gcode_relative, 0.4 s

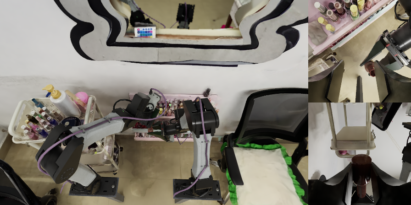R 278 -9 100, -6 93 -35, -100 -6 1, 29. L 314 -3 186, 56 -41 -72, -60 -80 -1, 54. Camera -97 -41 950, 55 1 -83, 3 -100 0

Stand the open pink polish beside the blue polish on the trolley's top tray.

T1 G91 G1 X0.1 Y0.1 Z0.3 A0.0 B0.0 C0.0 S0.0
T2 G91 G1 X-25.0 Y-12.4 Z-11.2 A0.1 B0.0 C-0.5 S54.5
